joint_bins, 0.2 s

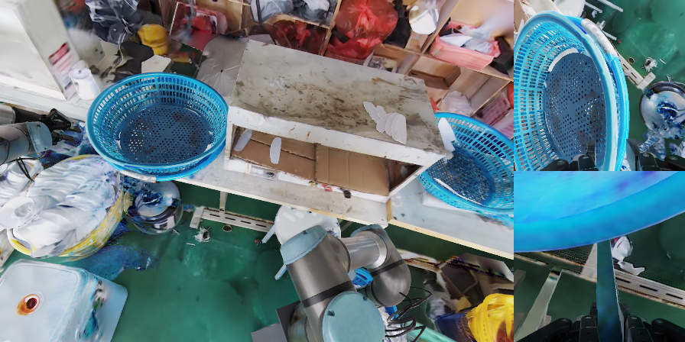R joints 2 37 60 -198 -57 -76, 286 -731 273, 54 -14 -83, 18 98 -5, 25. L joints 87 -38 79 -148 -128 -27, 786 234 958, 20 -63 -75, -23 72 -66, 36. Camera 62 -60 1703, 48 -29 -83, -33 -93 13

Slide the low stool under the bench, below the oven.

128 130 127 123 127 136 0 128 128 128 128 128 128 106
